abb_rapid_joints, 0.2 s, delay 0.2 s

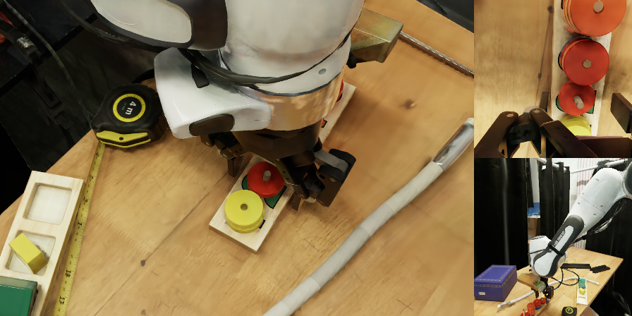R joints 15 25 3 -120 -4 145 97, 554 177 23, 0 -1 -100, 97 23 0, 63. Camera 708 -32 568, -32 34 -89, 73 69 0
MoveAbsJ [14.7,25.2,3.0,-120.4,-4.4,145.4,97.3], vmax, fine, tool0;
g_MoveTo 62.7;

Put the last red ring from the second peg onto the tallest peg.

MoveAbsJ [14.1,24.9,3.6,-120.7,-3.9,145.5,97.0], vmax, fine, tool0;
g_MoveTo 61.8;
